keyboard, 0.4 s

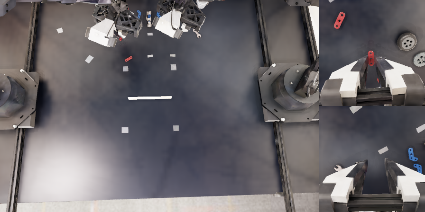R 63 731 473, -4 100 1, -87 -5 49, 26. L -130 742 448, -2 100 -1, -93 -1 37, 8. Camera 785, 0 97 25, 100 0 0

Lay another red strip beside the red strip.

R> d4 r2 s34 e9 L> d7 f4 w20 q8 x7
